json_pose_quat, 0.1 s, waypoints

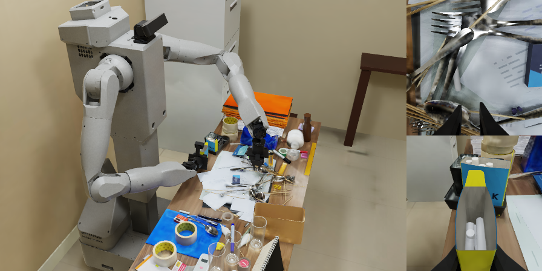R 320 114 39, 0 96 -29, 100 0 0, 25. L 610 74 72, 2 -8 -100, -98 -21 0, 18. Camera 890 -1451 1310, -28 78 -56, 94 34 0
{"right": {"position": [0.320, 0.114, 0.039], "rotation": [0.421, -0.567, -0.569, -0.421], "gripper": 0.025}, "left": {"position": [0.610, 0.074, 0.072], "rotation": [0.026, 0.776, -0.629, 0.035], "gripper": 0.018}}

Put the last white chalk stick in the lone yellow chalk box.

{"right": {"position": [0.321, 0.114, 0.039], "rotation": [0.421, -0.570, -0.566, -0.422], "gripper": 0.022}, "left": {"position": [0.620, 0.074, 0.063], "rotation": [0.019, 0.778, -0.628, 0.028], "gripper": 0.017}}
